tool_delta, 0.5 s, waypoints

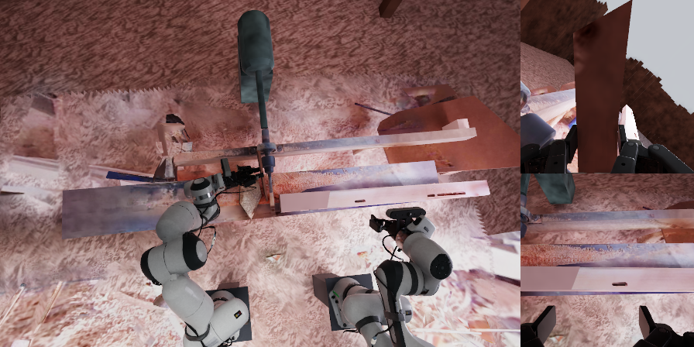R 536 1188 71, -4 88 46, 100 0 8, 90. L 82 1450 285, 96 -1 26, 19 -68 -71, 46. Camera 1585, 5 98 19, 100 -6 0

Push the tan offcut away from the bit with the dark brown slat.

L512462493499498501460
